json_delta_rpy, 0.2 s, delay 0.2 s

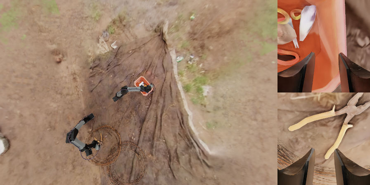R 391 -366 129, 25 22 -94, 64 -77 -1, 27. L 244 769 214, 14 55 -82, 99 -4 14, 33. Camera 384 466 1497, -16 12 -98, 61 79 0

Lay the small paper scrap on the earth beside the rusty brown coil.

{"right": {"grip": 0.32}, "left": {"position": {"x": -1.0, "y": 0.8, "z": 0.0}, "rotation": {"roll": 0.2, "pitch": 0.2, "yaw": 0.1}, "grip": 0.39}}
